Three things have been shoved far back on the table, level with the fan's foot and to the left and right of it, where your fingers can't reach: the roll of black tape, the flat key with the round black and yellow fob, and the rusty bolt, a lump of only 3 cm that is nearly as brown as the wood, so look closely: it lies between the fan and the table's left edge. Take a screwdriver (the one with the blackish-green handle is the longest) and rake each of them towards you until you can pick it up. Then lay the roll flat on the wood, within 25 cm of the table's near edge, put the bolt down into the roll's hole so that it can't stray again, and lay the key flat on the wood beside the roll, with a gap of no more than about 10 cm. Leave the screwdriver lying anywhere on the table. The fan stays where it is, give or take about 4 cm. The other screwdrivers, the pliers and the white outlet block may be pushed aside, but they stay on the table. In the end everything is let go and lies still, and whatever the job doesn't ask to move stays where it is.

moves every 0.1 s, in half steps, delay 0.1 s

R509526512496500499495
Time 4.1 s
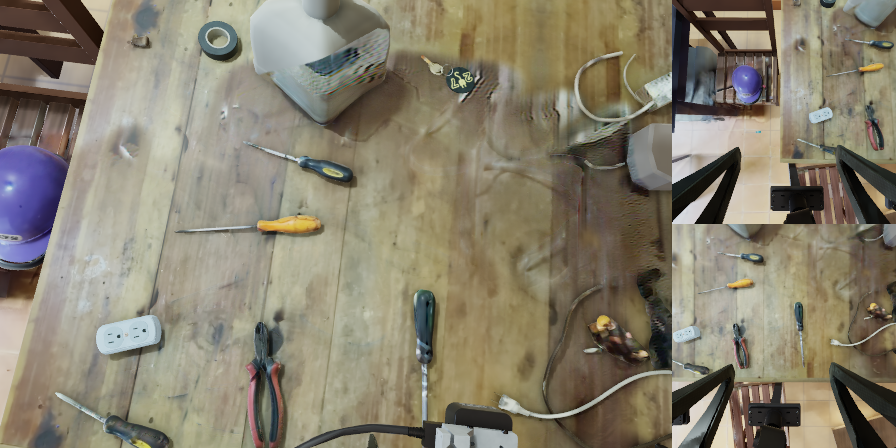C577 R526610222504590544599502488098 L390608241507588546599498489099

R515552524491498499495
R521574535485498501500
R526582542485496499494
R529580545487496498494
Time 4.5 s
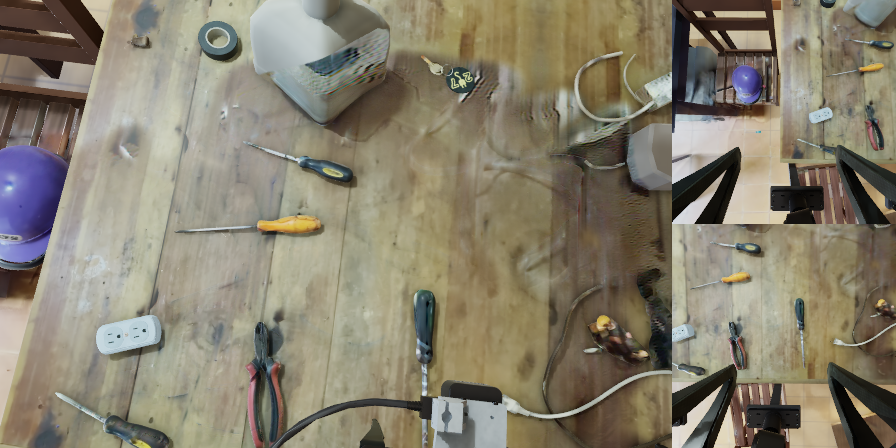C577 R528620226502593537599502488091 L390608241507588546599498489099

R530576542489496498500
R530574542489494498495
R530576542489494498495
R529578540489494498500
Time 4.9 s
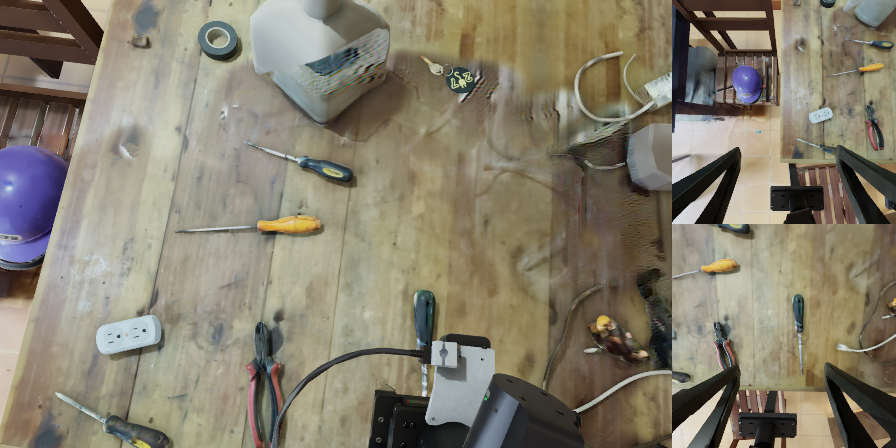C577 R532632233501595530599502490084 L390608241507588546599498489099

R529580540486494497494
R529580539486496497494
R529580539487496498500
R528582537487496498494
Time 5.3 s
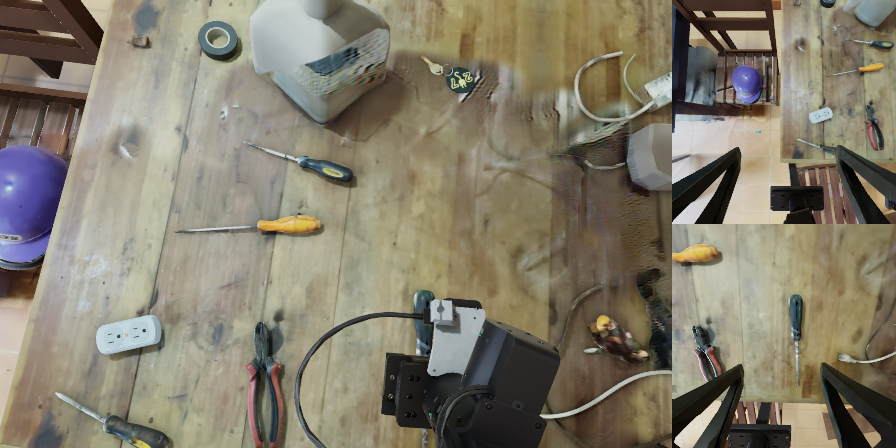C577 R536647240501597522600501492078 L390608241507588546599498489099

R527582535485494499495
R527576533485494499500
R521552524489496498500
R520536525495496498494
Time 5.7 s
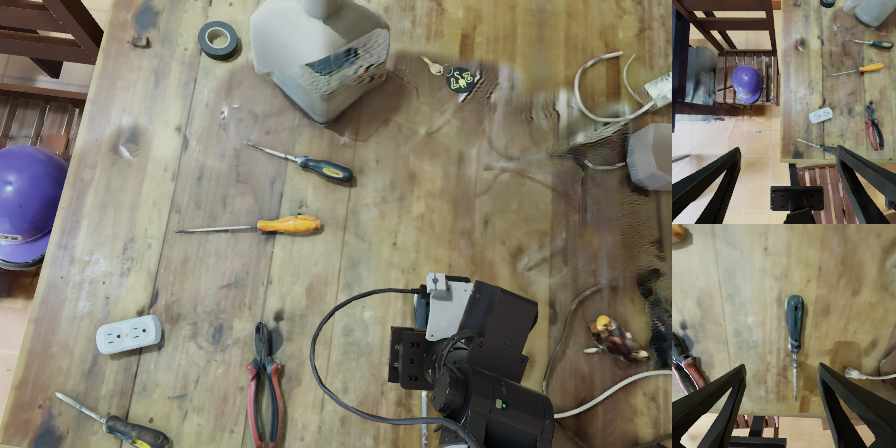C577 R539659244500599514600501493074 L390608241507588546599498489099

R518526521497496497494
R518528521495496498500
R515530518493498498500
R513526512494498500500
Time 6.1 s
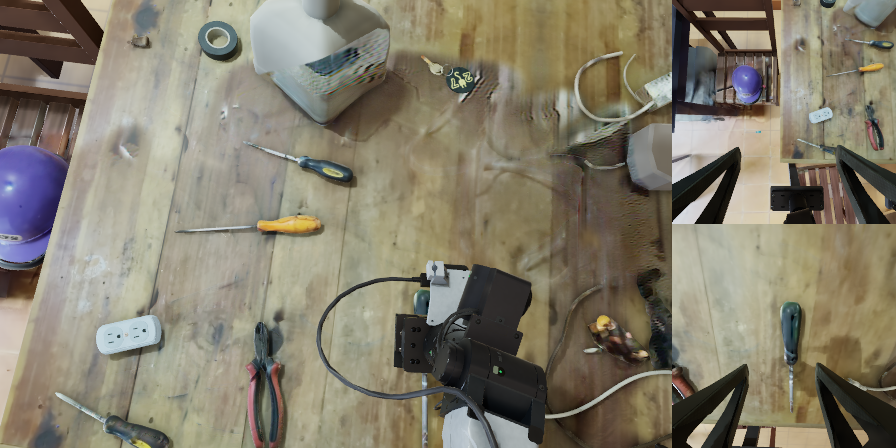C577 R541664248501599513600500494069 L390608241507588546599498489099

R512518509494498500500
R509514507
R509514507
R508518505494498500500
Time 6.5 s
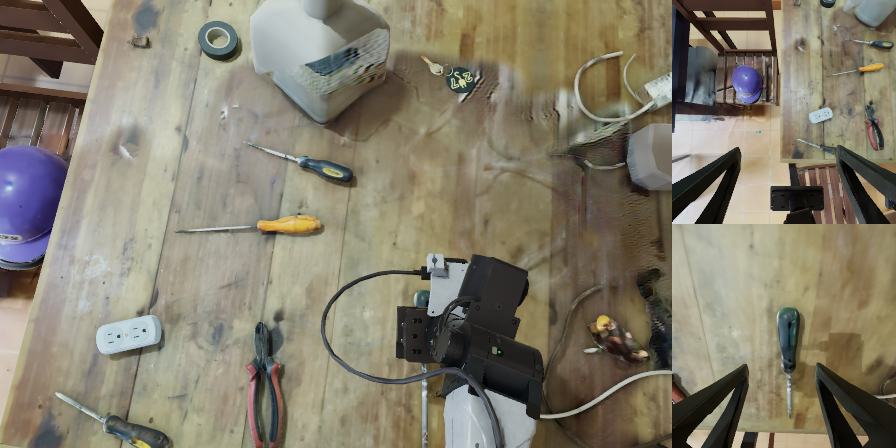C577 R542666249501599512600500495069 L390608241507588546599498489099

R508518505494498500500
R508512504494498500500
R506506500
R504502499
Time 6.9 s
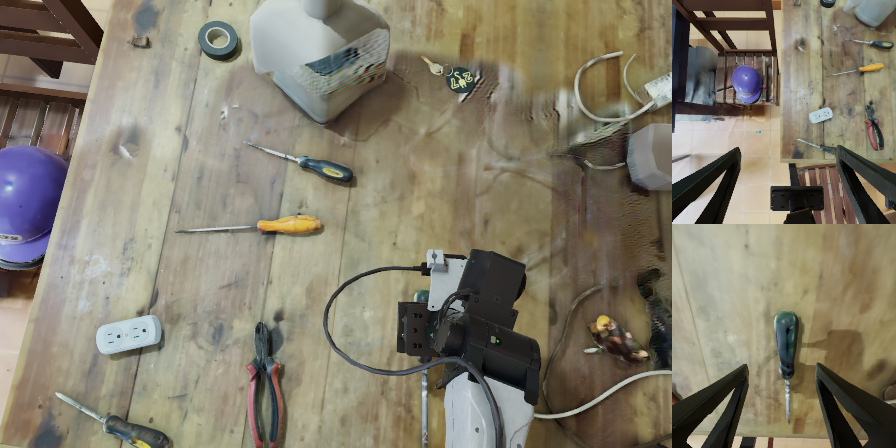C577 R543668250501599511600500495069 L390608241507588546599498489099

R503502497
R502504495
R502504495
R502504493
